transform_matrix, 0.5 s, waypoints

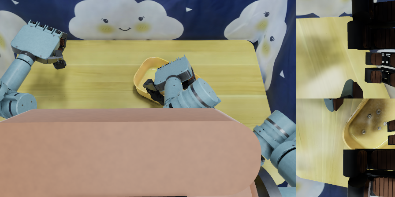R 386 -115 116, -43 -38 -82, -87 41 27, 96, tips -74 -58 118, -102 -167 116, -79 -180 112, -14 -82 62, 5 -92 52. L 508 274 167, 2 15 -99, 100 9 4, 21, tips -72 82 101, -70 109 105, -48 122 106, -12 82 60, 8 91 52. Camera 8 -14 846, 44 -2 -90, -1 -100 1
right matrix: -0.234 -0.871 -0.432 0.386 -0.829 0.411 -0.380 -0.115 0.508 0.269 -0.818 0.116; gripper: 0.096; thumb: -0.074 -0.058 0.118; index: -0.102 -0.167 0.116; middle: -0.079 -0.180 0.112; ring: -0.014 -0.082 0.062; little: 0.005 -0.092 0.052
left matrix: -0.097 0.995 0.021 0.508 0.984 0.093 0.154 0.274 0.151 0.036 -0.988 0.167; gripper: 0.021; thumb: -0.072 0.082 0.101; index: -0.070 0.109 0.105; middle: -0.048 0.122 0.106; ring: -0.012 0.082 0.060; little: 0.008 0.091 0.052

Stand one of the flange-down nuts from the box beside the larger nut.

right matrix: -0.356 -0.856 -0.373 0.405 -0.800 0.486 -0.352 -0.095 0.483 0.173 -0.858 0.118; gripper: 0.071; thumb: -0.073 -0.065 0.114; index: -0.090 -0.145 0.119; middle: -0.067 -0.158 0.116
left matrix: -0.098 0.995 0.021 0.508 0.984 0.094 0.154 0.274 0.151 0.036 -0.988 0.167; thumb: -0.072 0.082 0.100
